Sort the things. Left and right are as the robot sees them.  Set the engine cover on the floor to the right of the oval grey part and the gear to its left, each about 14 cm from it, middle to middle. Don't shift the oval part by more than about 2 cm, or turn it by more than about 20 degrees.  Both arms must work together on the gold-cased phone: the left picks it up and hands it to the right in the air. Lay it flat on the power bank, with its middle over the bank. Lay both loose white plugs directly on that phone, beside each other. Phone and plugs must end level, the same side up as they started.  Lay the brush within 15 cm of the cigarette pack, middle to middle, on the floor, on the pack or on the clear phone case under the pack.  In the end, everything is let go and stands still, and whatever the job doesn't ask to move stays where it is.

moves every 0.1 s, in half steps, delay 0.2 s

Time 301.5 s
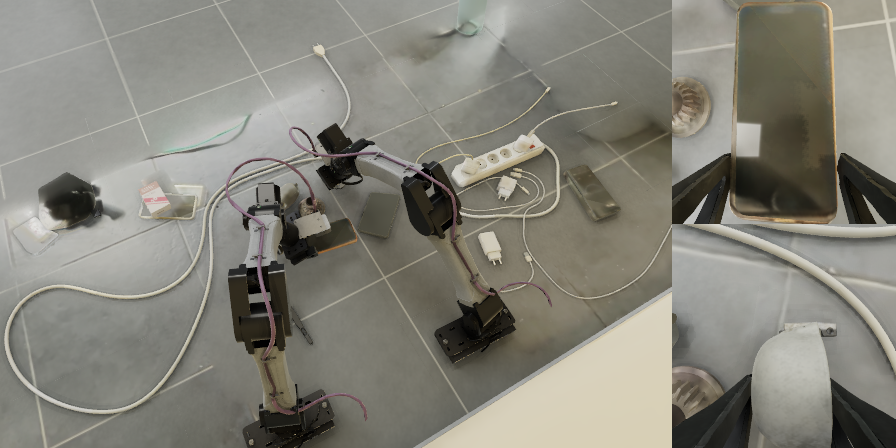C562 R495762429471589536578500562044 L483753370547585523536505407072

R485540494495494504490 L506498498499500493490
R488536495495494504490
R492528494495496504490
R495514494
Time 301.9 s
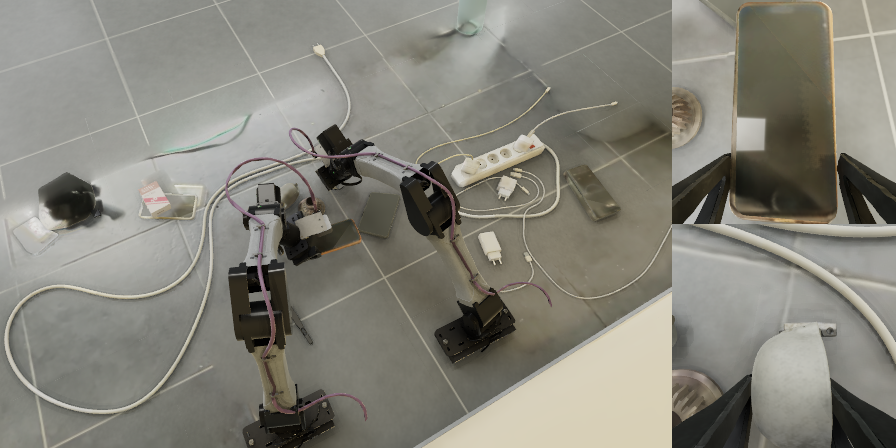C562 R494764429470589535578501563044 L485753370551583521535502406072

R496500498
R497494503
R500494503
R501496502
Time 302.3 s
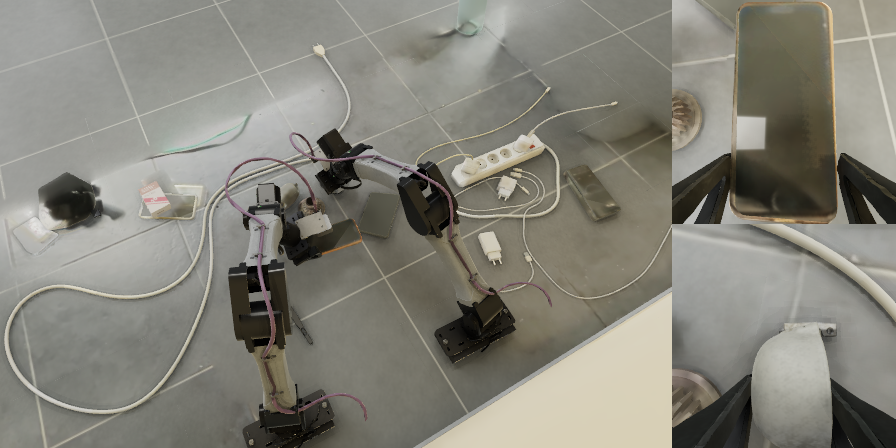C562 R493767428468589533577503564044 L486753370552583521535502406072

hold
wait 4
R500498500502500499528
R500498500502500499528
R500498500500500500525
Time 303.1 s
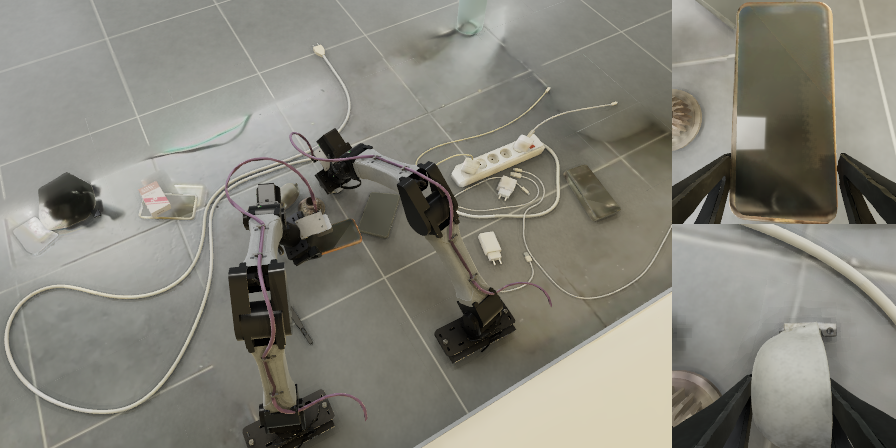C562 R493767428468589533577503564045 L486753370552583521535502406072

R503500497
R503500495
R503500495
R505470496
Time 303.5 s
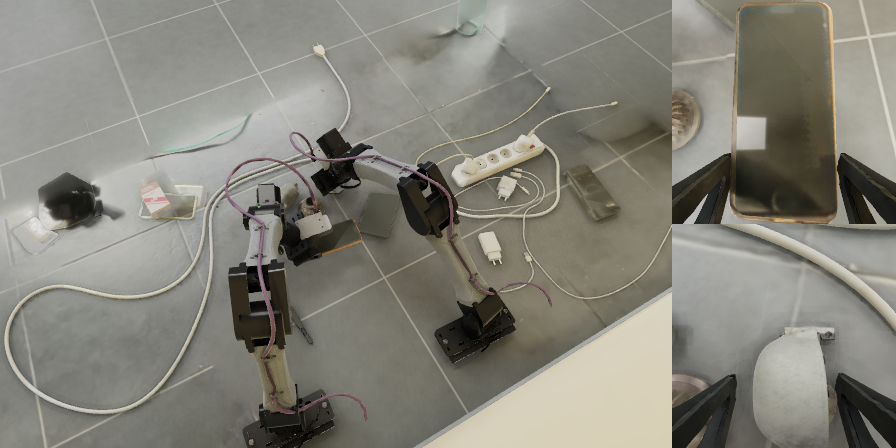C562 R493767428468588534577503564070 L486753369552583521535502406072

R503438497
R508384491500492500500
R511336485504486502500
R547358438508450506500
R580402396509418511500
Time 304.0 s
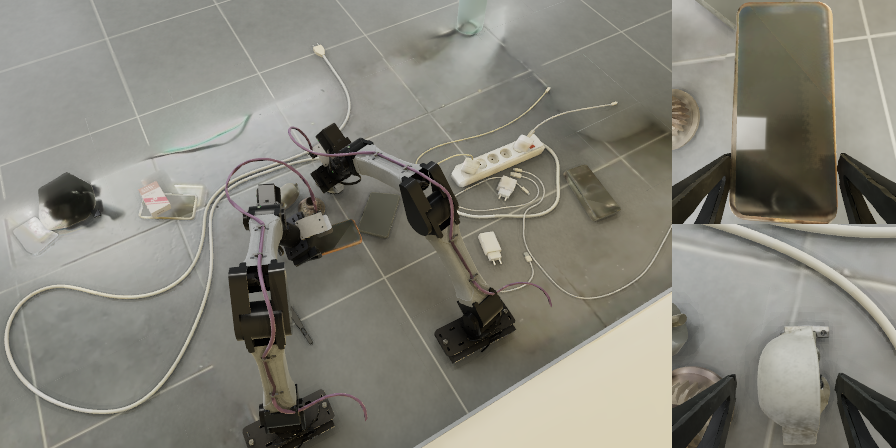C562 R493760428468589533576503565070 L486753369552583521535502406072

R607464356506392513520
R606494361508380519520
R593502364509372526510
R583496355507366531500
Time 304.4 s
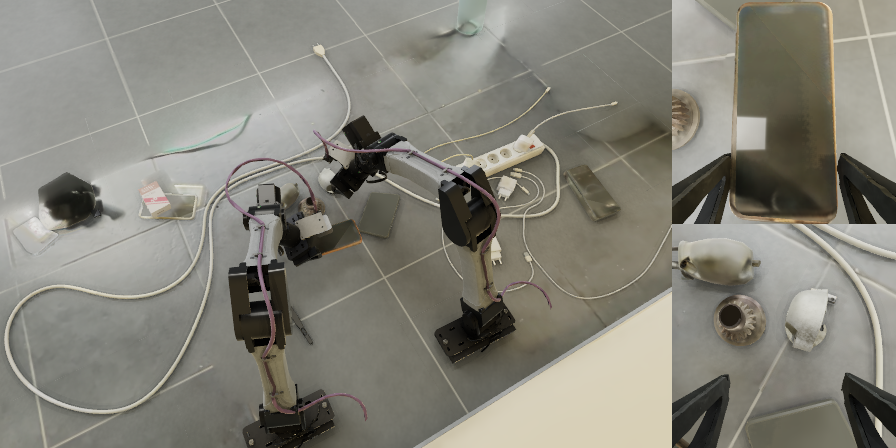C562 R510745409453587517542505591089 L486753369552583521535502406072

R558516357504376530500
R538544357500390528500
R508560387497424521500
R486558416491452515500
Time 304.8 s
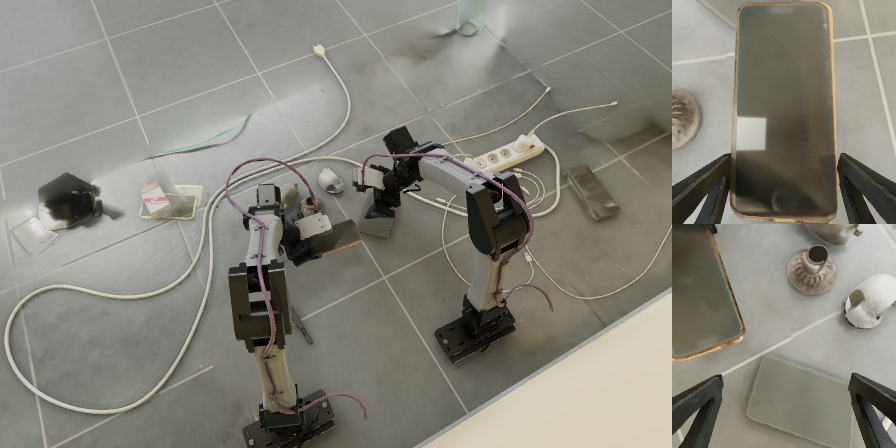C562 R522746395443582493491502600089 L485753369552583521535502406072

R480536454492476512500
R484524471491488508500
R497518477488494505500
R501516479487498503500
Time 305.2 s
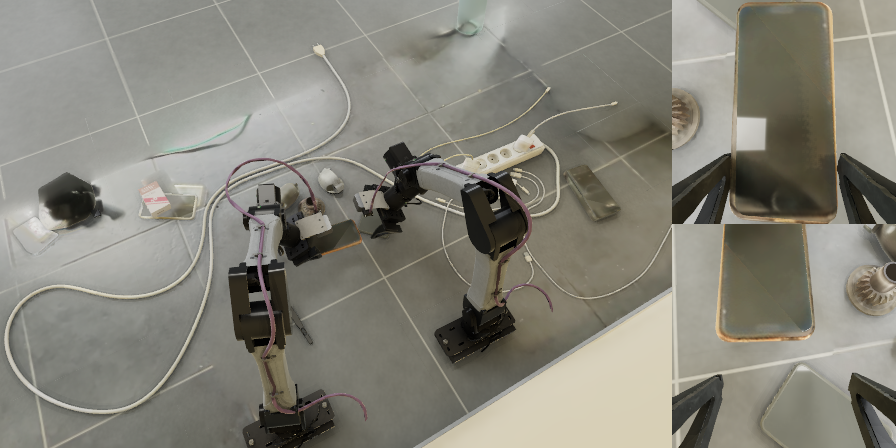C562 R521752385442579480467499594089 L485753369552583521535502406072

R501516476486498501500
R501516476486498501500
R502516477487498500500
R502512483489500499500
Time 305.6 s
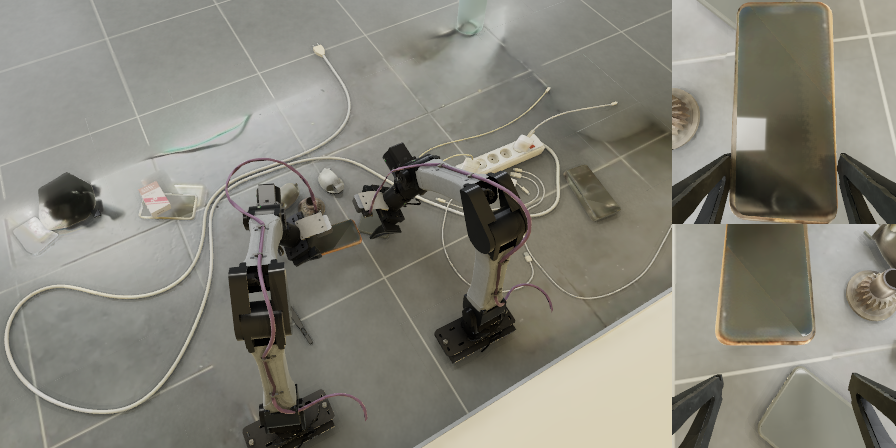C562 R520753385441578480465498594089 L485753369552583521535502406072

R503506487492500499500
R502502493
R502500496
hold
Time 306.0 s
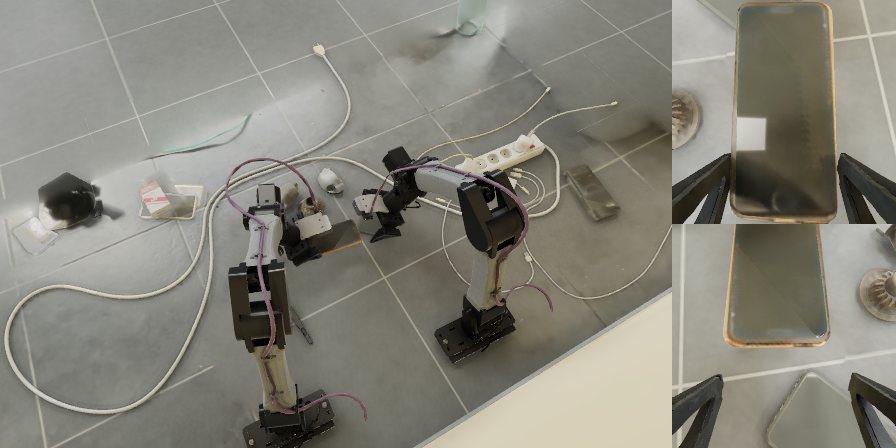C562 R520754383440576475465503594089 L485753369552583521535502406072

hold
hold
hold
hold
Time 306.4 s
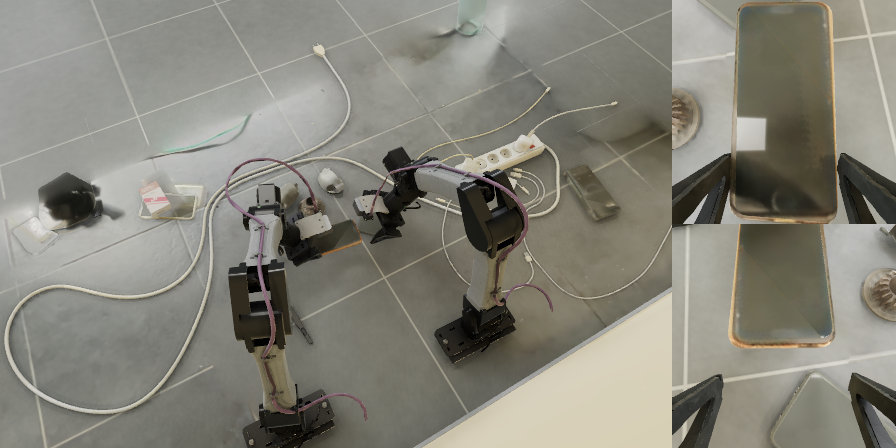C562 R521754382441576475465504594089 L485753369552583521535502406072

R499496498
R498492494501502502500
R492492494
R485492491
R471488493
R462488492
R457488491505504503500
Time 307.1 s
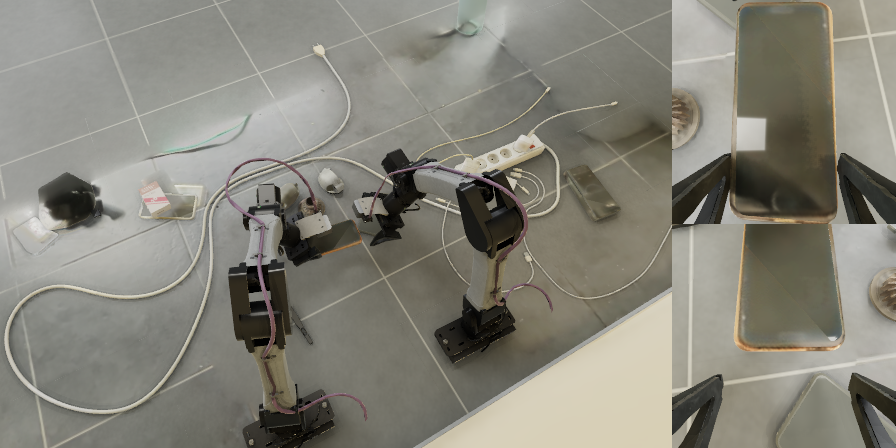C562 R519755380441576473464505593089 L485753369552583521535502406072

R452488492505504503500
R455488496505506503500
R455488498505506503500
R464488504506506501500
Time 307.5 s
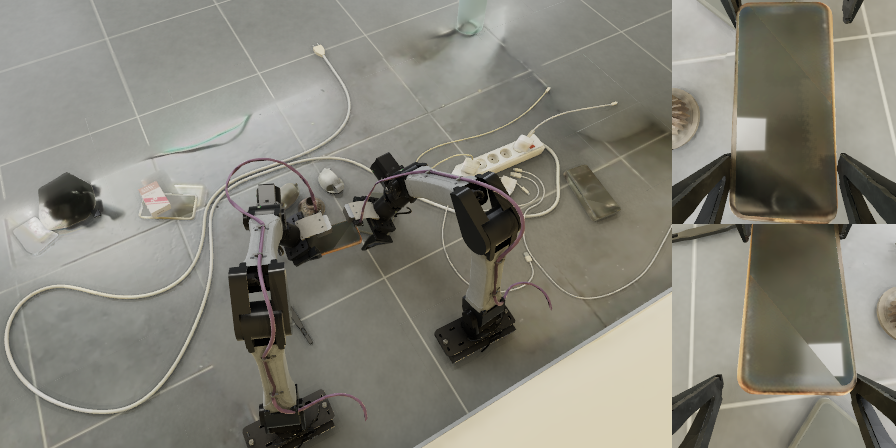C562 R513755377441576472463506593089 L485753369552583521535502406072

R471490506506506501500
R480490511506506501500
R487490513507504502500
R491490515508504501500
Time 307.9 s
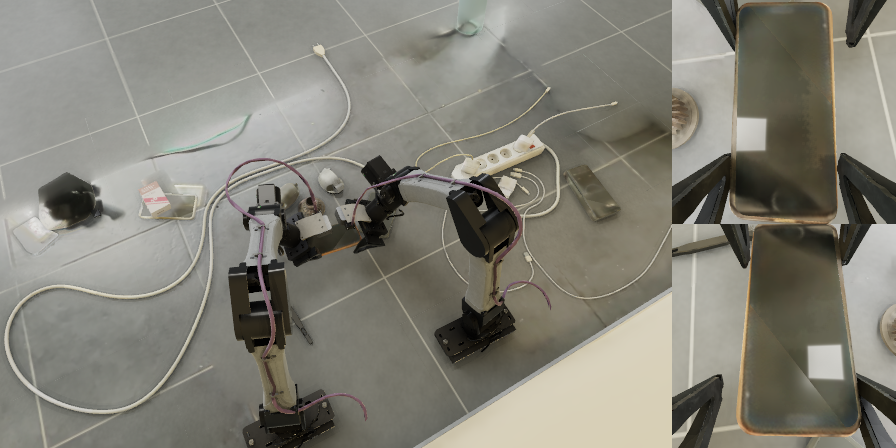C562 R509755375441575472464506593089 L485753369552583521535502406072

R491492515508504501500
R491492515508504501500
R491492515508504501500
R493492514508502501500
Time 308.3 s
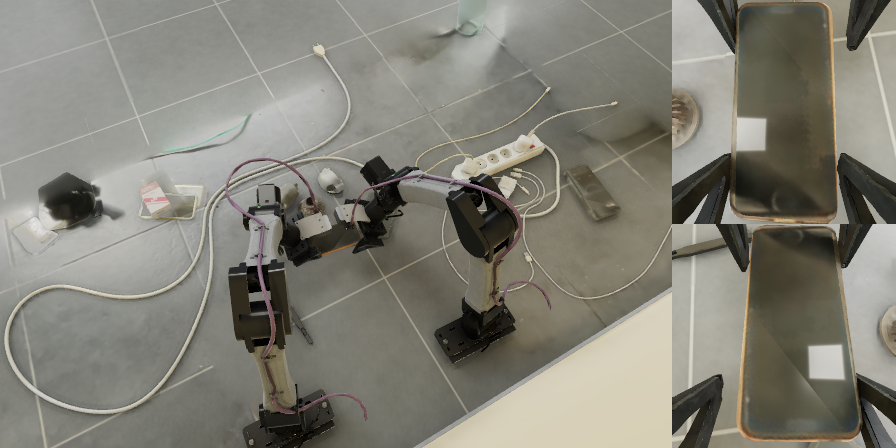C562 R508755375440575472464506593089 L485753369552583521535502406072

R496492511506502501500
R498492510
R498490507
R497490505
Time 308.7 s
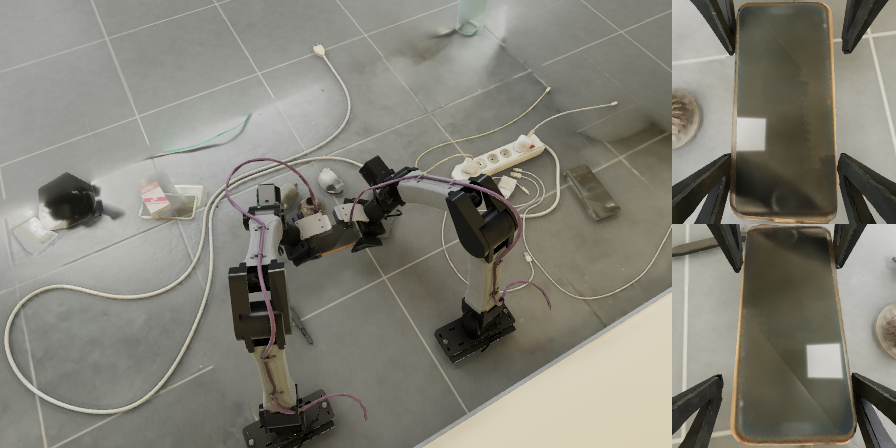C562 R508755376440576474465505594089 L485753369552583521535502406072

R498492504
R500494503
R500494500
R500494500
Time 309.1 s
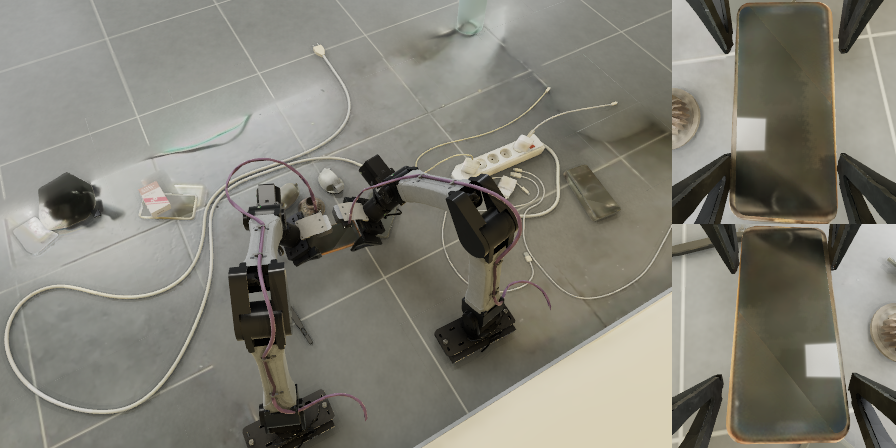C562 R507754377440576475465504594089 L485753369552583521535502406072

R500496500
hold
hold
hold
R500500500500500500460
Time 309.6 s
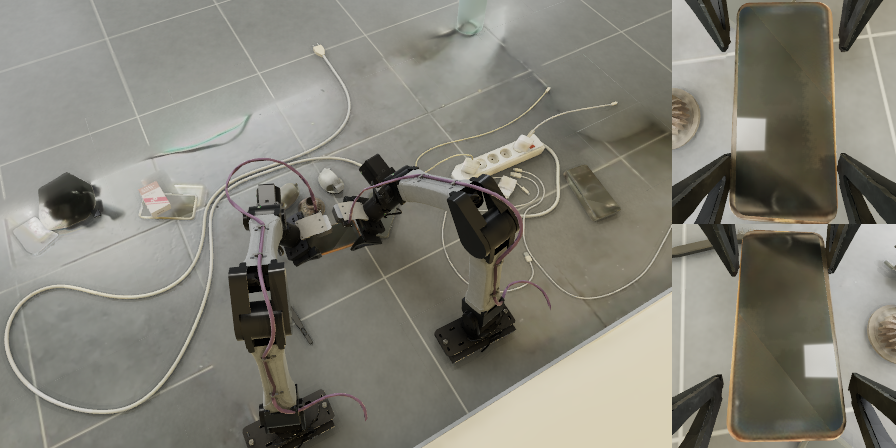C562 R507754377440576475465503594089 L485753369552583521535502406072

R500500500500500500460
R500500500500500500460
R500500500500500500460
R500500500500500500460
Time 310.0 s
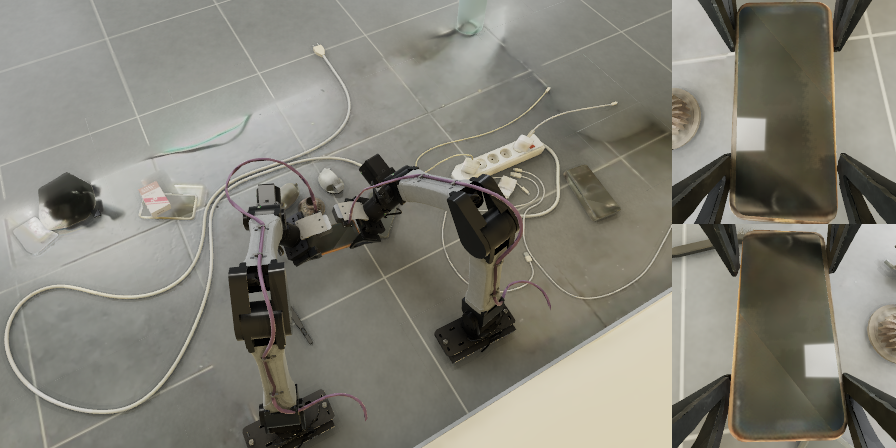C562 R507754377440576475465503594076 L485753369552583521535502406072

L500498500500500500518
L500498500500500500518
L501498502501500502517
hold
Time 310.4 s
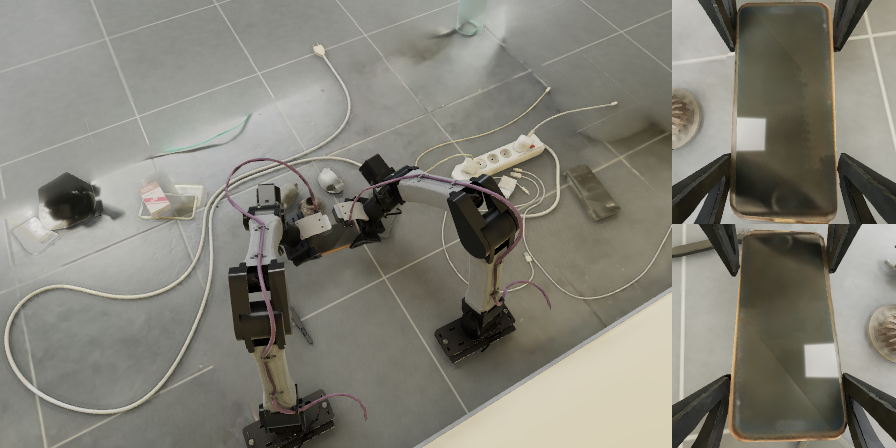C562 R508754377440576476466503594076 L485753370552583522535502407080

R497498497
R497498497
R497498497
R525498508 L486474493
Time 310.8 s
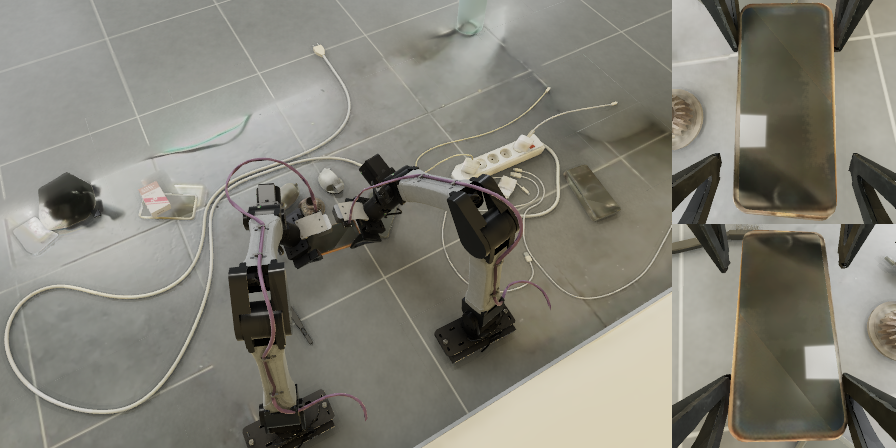C562 R508754377441577476466503594076 L485753370552583522535503407089

R551498518 L473450489
R564500525498534504490 L462442466500474497500
R565500529498568504490 L450444445502446496500
R549500522498596504490 L458484421501416492500
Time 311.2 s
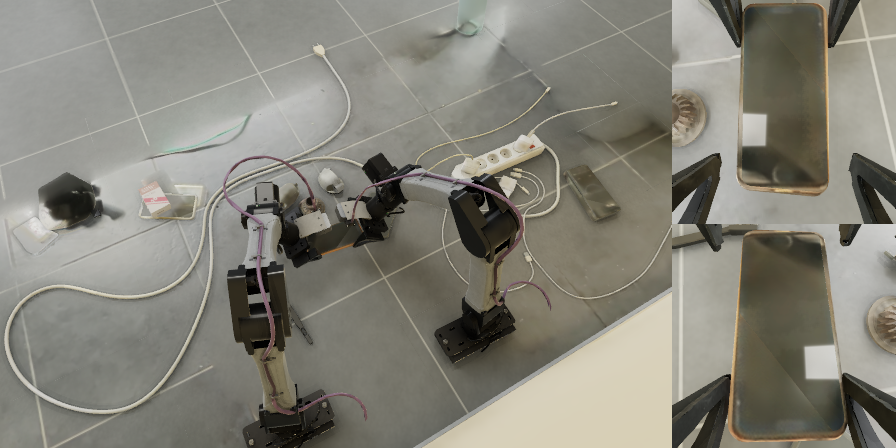C562 R511754379441577477468503595076 L484749369551583524537504407089

R527494540503612503490 L469520424502396490500
R513494560508622504490 L469546440505382491500
R509494568509628505490 L463550458509374492500
R510492572511634504490 L459540469517370496460
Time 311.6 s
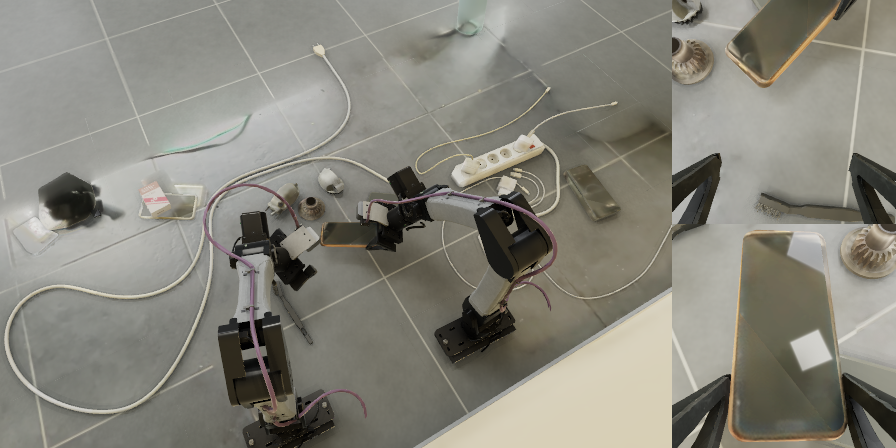C562 R522756377439579504516507598076 L479747350539582543574500433089

R518488576512638505490 L452530470523366499460
R523486579515642506490 L445528465524362501473
R532486577518646506490 L440526459525356503494
R538490572519646505490 L435536455524360504500
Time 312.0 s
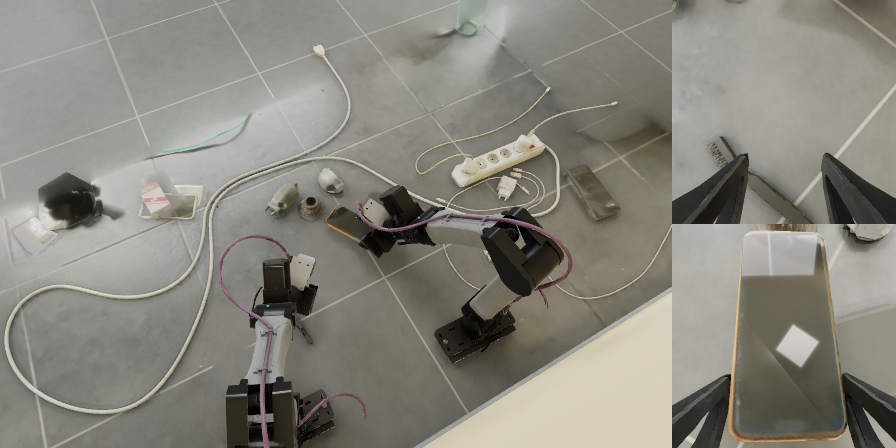C562 R522758379452582531561506579076 L478754340513580558597502476049

R540496571518648503490 L431546448524362507500
R545506567518644500490 L431550463520392509500
R551516559522642498490 L441552479518424509500
R552532545521614494490 L451528494518452509500
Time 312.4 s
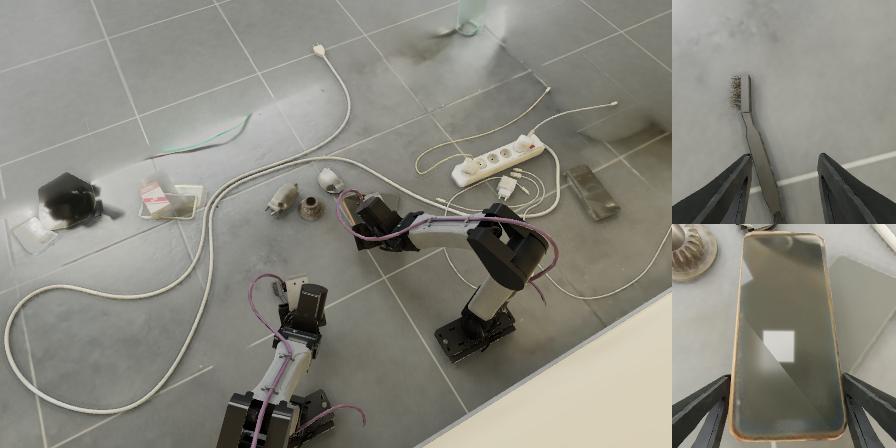C562 R523760384480582553596504529076 L476762331478578559595503531045

R554542531521586491490 L466506502518470509500
R551530521521554491490 L475492507515482509500
R539514520521532491490 L478496502508488509500
R526502520520518489490 L479502497503490510500
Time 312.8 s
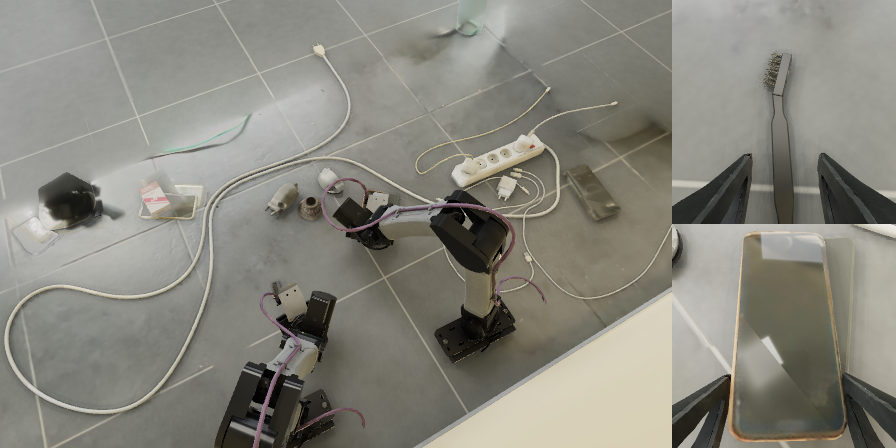C562 R525767389508583556598504480076 L472767330464575556585502552045

R525506518518514488490 L481502495502492512500
R525506518517510486490 L482504494500494510500
R524504517516508485490 L486504493499496508500
R523502515514508486490 L495502497
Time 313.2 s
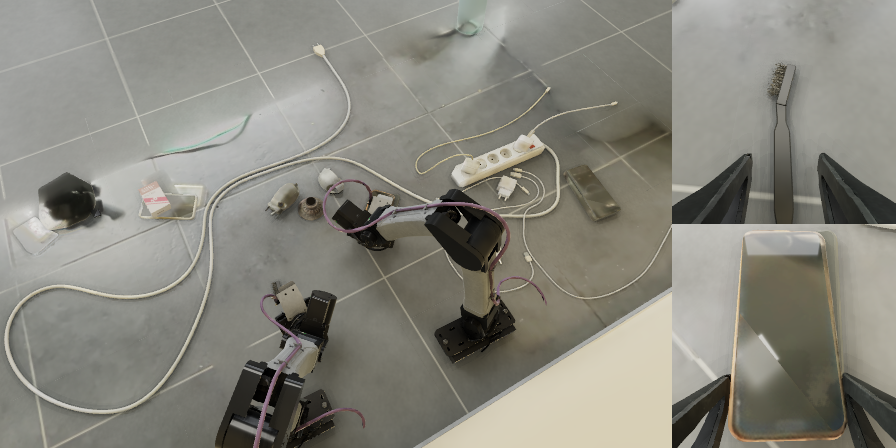C562 R526768389512581557596506472076 L470766330461572557584502555045

R523502515514508486490
R523502515514508486490
R523502515514506486490
R520500515513506487490
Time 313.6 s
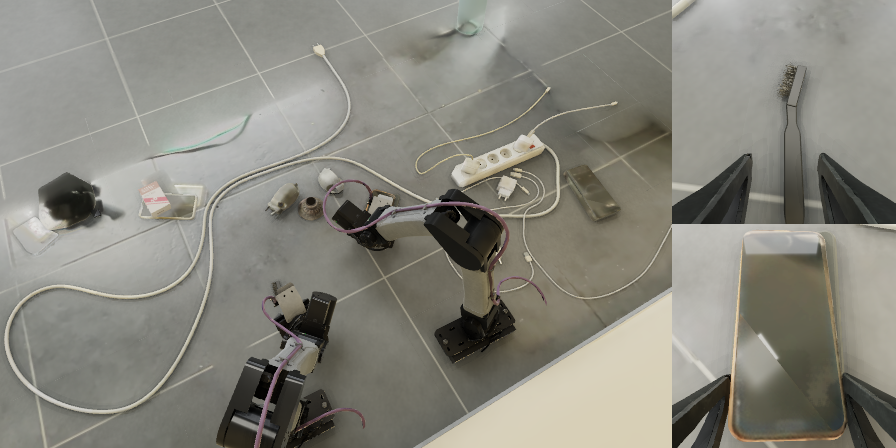C562 R526768390513581557596506471076 L469767330458571556583504556045

R517496512511504491490
R513494510509504492490
R509492508508502494490
R508494506506502495490
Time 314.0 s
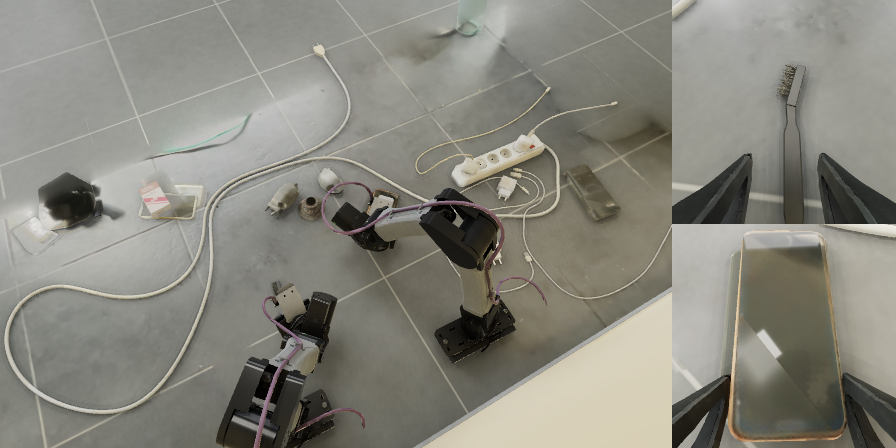C562 R528769390516579559595503470076 L469767330458571556583504556045

R505496503
hold
hold
hold
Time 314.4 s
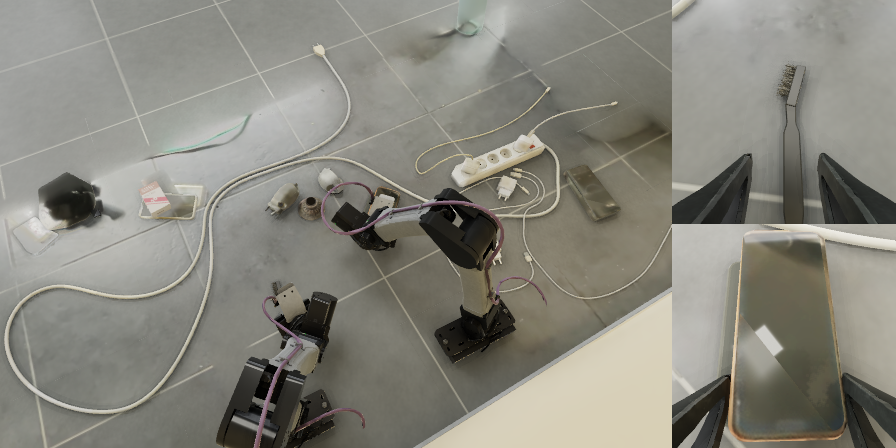C562 R529768391519577561595502469076 L469767330458571556583504556045

hold
hold
R499500498498500501515
R499500498498500501515
R499500498500500500514
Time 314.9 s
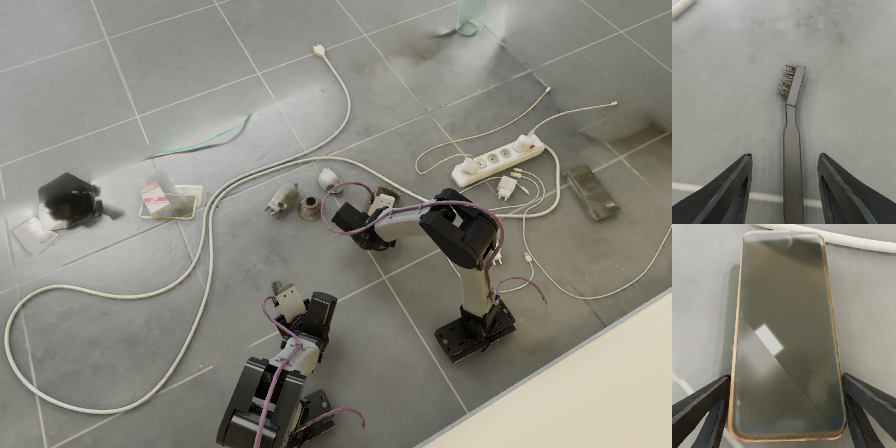C562 R529768391519576562595501469076 L469767330458571556583504556045

R497504497
R498504494
R499504496
R499476496
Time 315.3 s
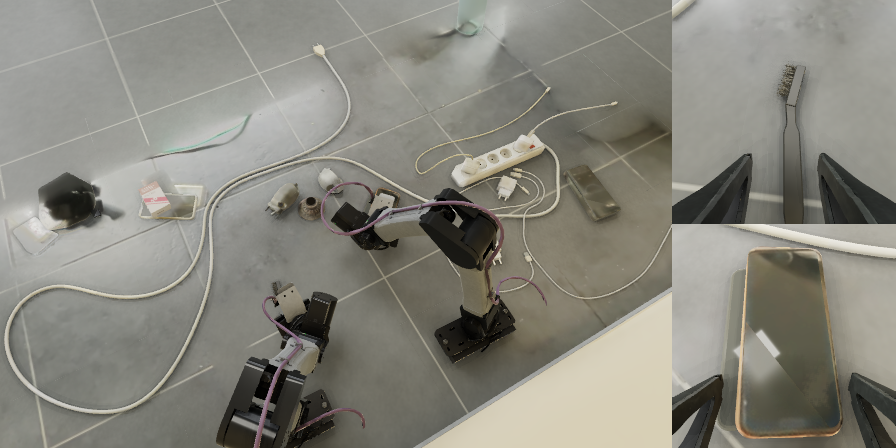C562 R529768392519575563595502469089 L469767330458571556583504556045

R499448496
R504394499
R505348503
R540336514
R578352519493500501500
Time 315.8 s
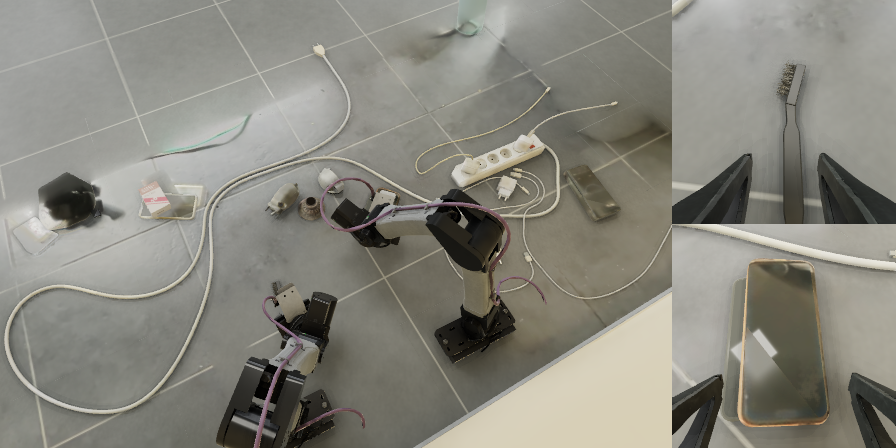C562 R528756392519575563595503469089 L469767329458571556583504556045

R631416527488502495480
R656464533485500491480
R661498536485496491489
R653510538486492496500
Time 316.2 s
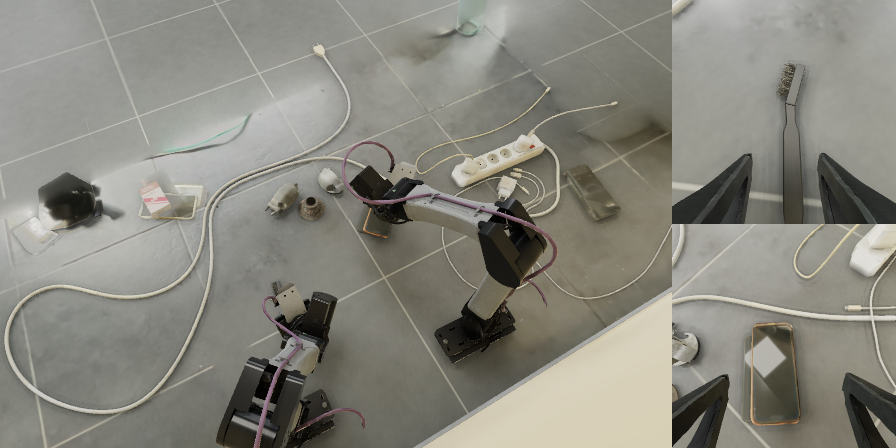C562 R545736399521574564592507462070 L469767330458571556583504556045

R639504549493488501500
R631496558497486505500
R628492561499484506500
R627492564502482506500
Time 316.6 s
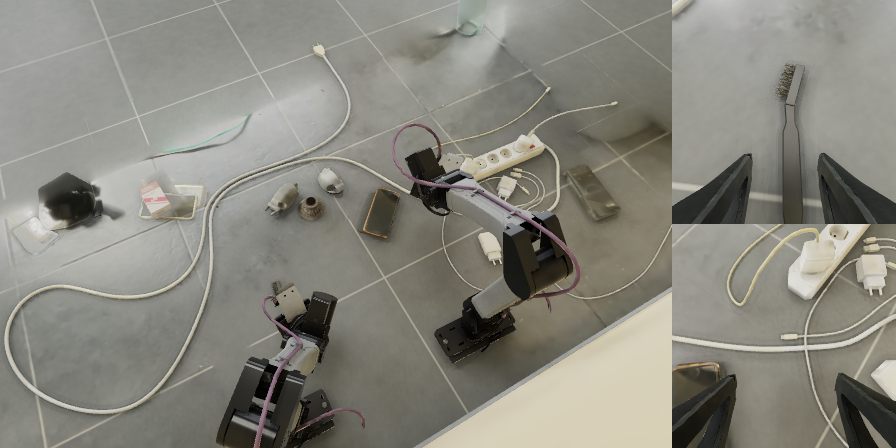C562 R571739403528578556590500456070 L469767330458571556583504556045

R626492565502480506500
R627494569504480505500
R626494575504480505500
R628486584507482505500
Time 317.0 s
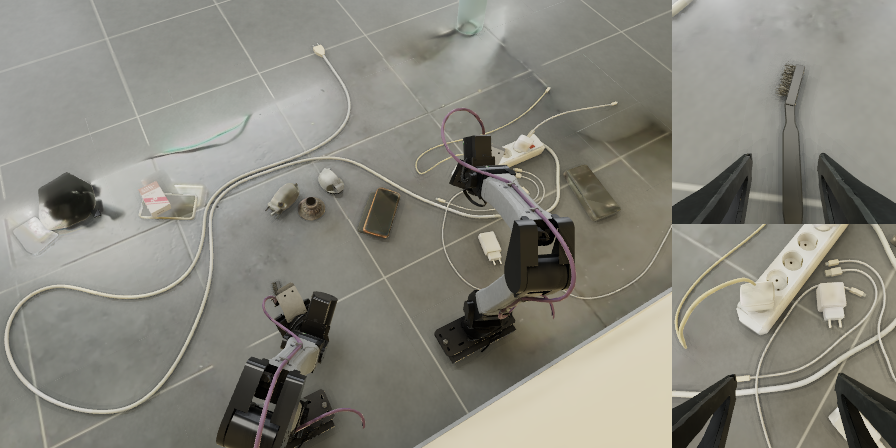C562 R600740411528580552588500452070 L469767330458571556583504556045

R617512580510482502500
R605546574510482502500
R566592555508482504500
R535614546510482502500
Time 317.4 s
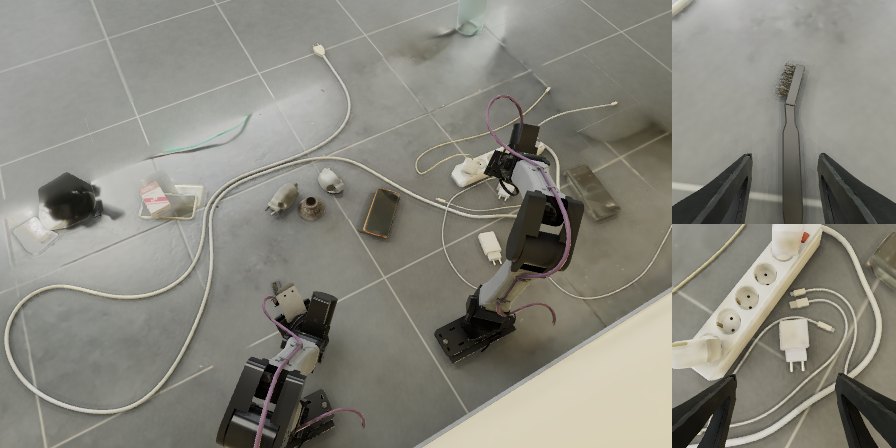C562 R623744419528581551588500452070 L469767330458571556583504556045

R512588540514484501500
R501564533516486500500
R501522533517488499500
R501496533517490499500
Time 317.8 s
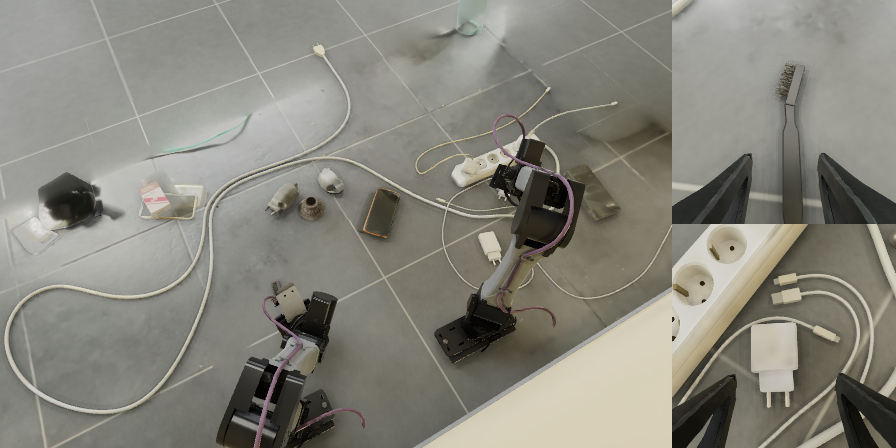C562 R627762420525584549589500454070 L469767330458571556583504556045

R500490526514490499500
R497494518511492501500
R496498514507492502500
R496500511505492503500
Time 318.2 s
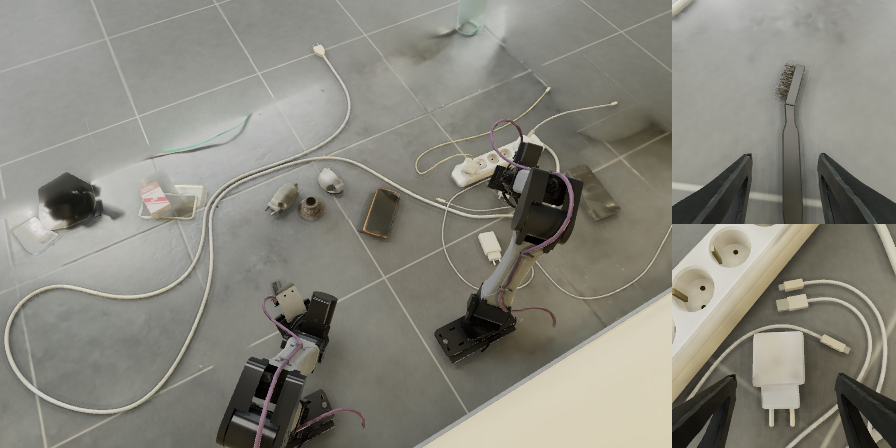C562 R628763423526581553589501455070 L469767330458571556583504556045

R495500509505492503500
R495502507503494503500
R498504501
R502504499
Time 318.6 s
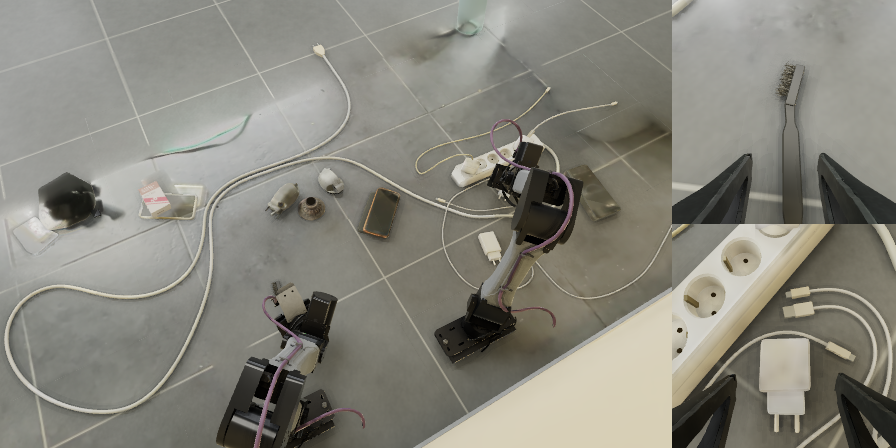C562 R627763425523579556591503458070 L469767330458571556583504556045

R503504497
R503502497
hold
hold
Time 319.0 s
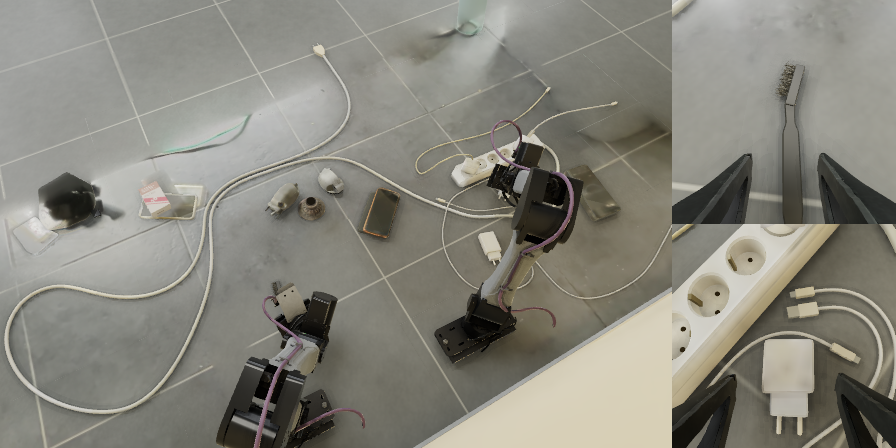C562 R627763425522580556591503459070 L469767330458571556583504556045

hold
R506502501 L509502498499500498500
R508502501 L517502496500498497500
R508510501 L515508496
R505512503 L503512495
R502518506 L493518495
R501522504 L492518496
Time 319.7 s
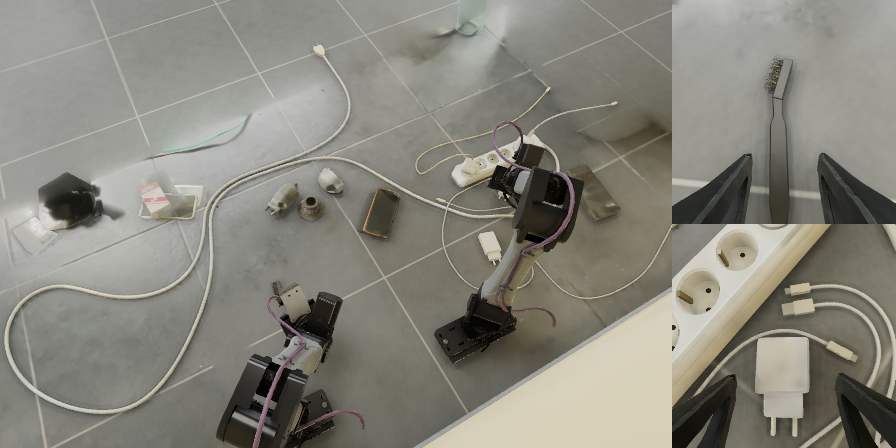C562 R628765424523580555591503458070 L472768330460572556584503555045

R500526503 L493520498
R500528503 L492522496
R501522504 L491520495
R499514506 L492516494
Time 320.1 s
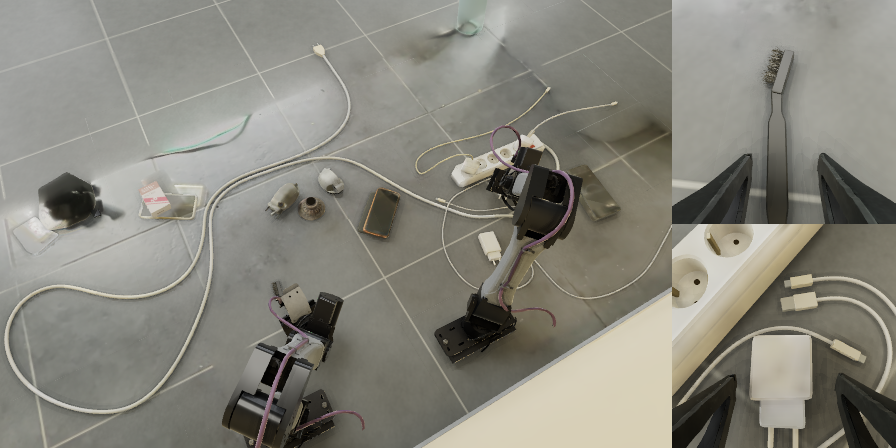C562 R628769424523581555591503458070 L472770330460573556583503556045

R499504506 L491508495
R501500504 L491506492
R501498504 L490504490
L490506490
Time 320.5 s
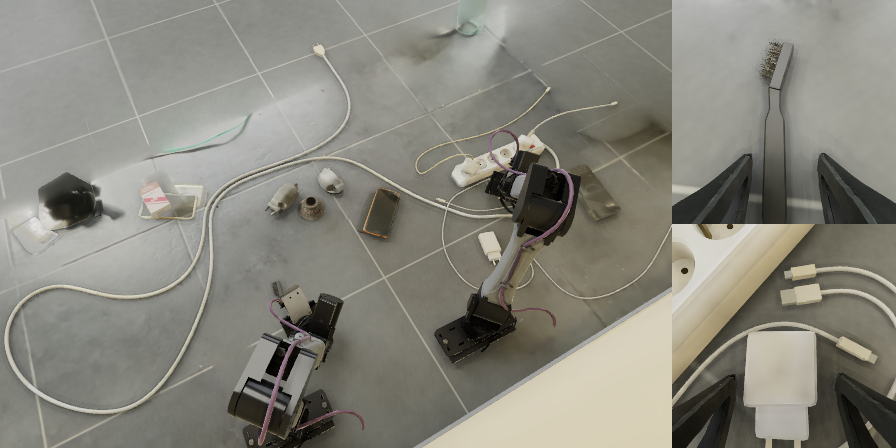C562 R628771424523580555591503458070 L472772330460573556583502556045

L488506489
L488506489
L490504490
L493500495
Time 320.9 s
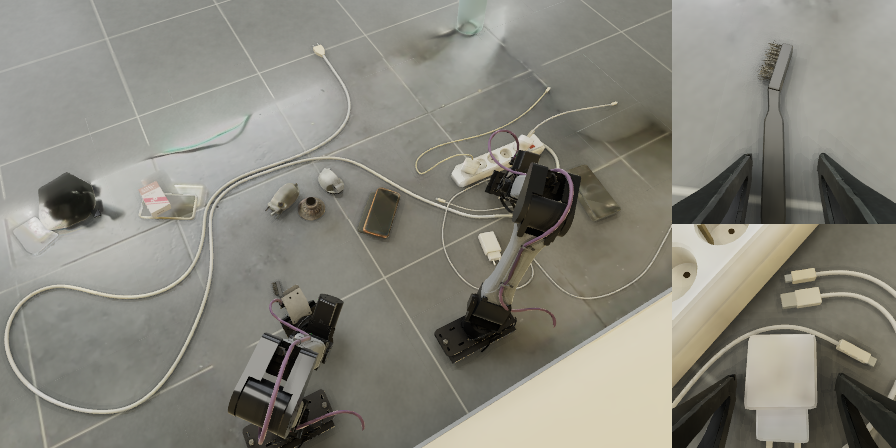C562 R628771425523580556591503458070 L472773330460572556583502556045

L496500498
L496500498
hold
hold
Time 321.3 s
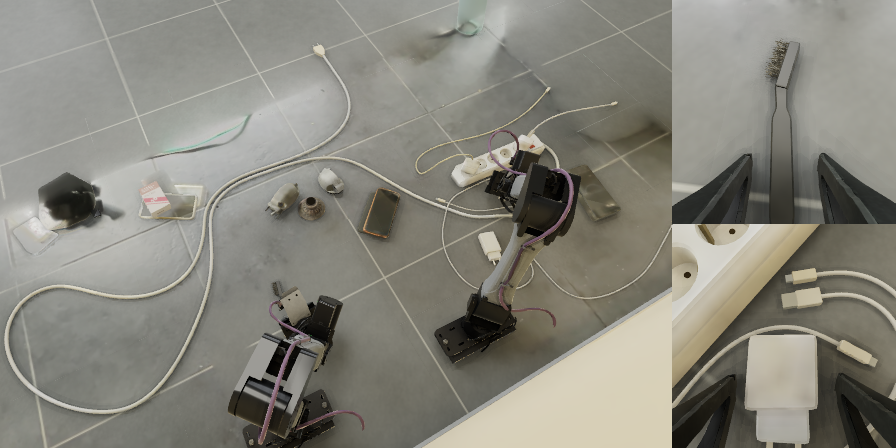C562 R628771425523580556591503458070 L471773329459572556583503556045

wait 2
R500500500500502500460 L500500500500500500460
R500500500500502500460 L500500500500500500460
R500500500500502500460 L500500500500500500476
R500500500500502500460 L500500500500500500487
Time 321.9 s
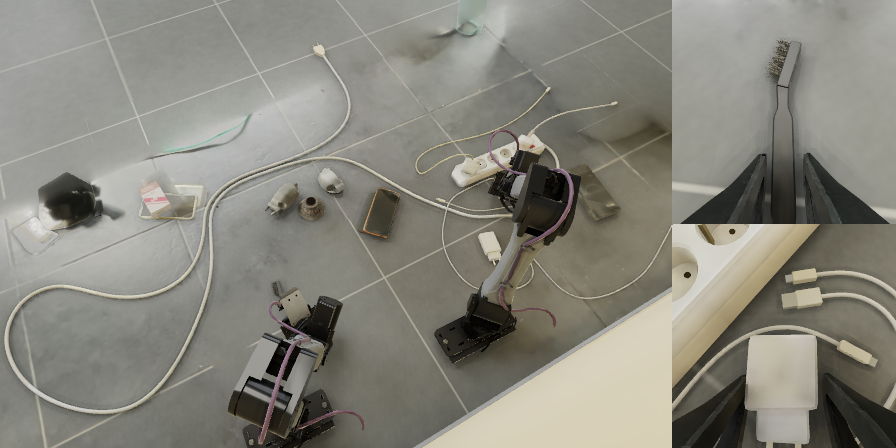C562 R628771425523580556591503459044 L471773329459572556582503556014

R500500500500502500460 L500500500500500500487
R497500500500500500460 L500500500500500500487
R498470501 L500472500
R500440500 L498442501
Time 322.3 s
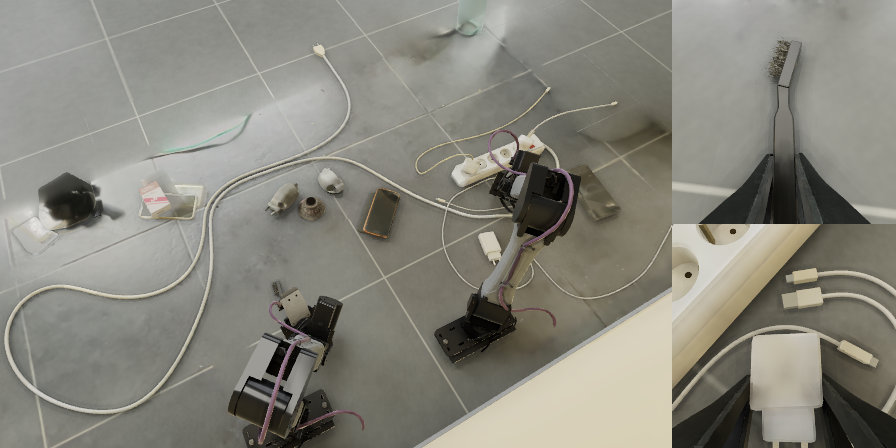C562 R628771425523580556591503459044 L471773329459572556582503556014

R494388499500498500490 L467412522500494500490
R490336500502494499490 L435398543500488500490
R464304506507480496490 L392434558493482501490
R436302501509466498490 L379474563486484501490
